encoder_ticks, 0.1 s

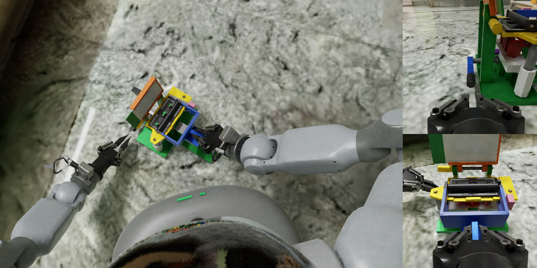R joints -12 46 -78 97 64 -4 22, 397 -36 140, 49 51 -71, 72 -69 0, 12. L joints 43 -51 41 -49 -46 -30 16, 451 187 41, 63 -61 -48, -69 -72 0, 11. Camera 115 -5 1261, 24 -5 -97, -20 -98 0
1913,2569,1160,3148,2771,1998,2302,12,2533,1464,2510,1489,1524,1703,2231,11

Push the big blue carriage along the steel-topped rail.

1906,2544,1151,3165,2758,2012,2303,0,2533,1464,2510,1489,1524,1703,2231,10
